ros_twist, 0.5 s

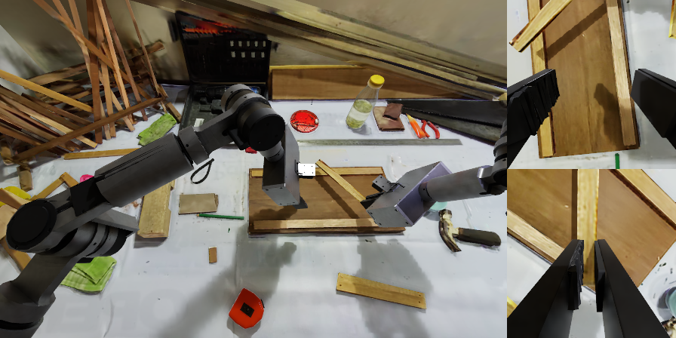R 448 -267 88, 24 13 -96, 62 -78 5, 10. L 470 -88 119, -3 -45 -89, -100 8 0, 72. Camera 243 21 611, 50 1 -87, 1 -100 0

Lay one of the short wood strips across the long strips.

right_twist: {linear: {x: -0.028, y: -0.100, z: 0.002}, angular: {x: 0.06, y: -0.10, z: -0.71}}
right_gripper: {position: 0.007}
left_twist: {linear: {x: 0.000, y: 0.000, z: 0.000}, angular: {x: 0.00, y: 0.00, z: 0.00}}
left_gripper: {position: 0.072}
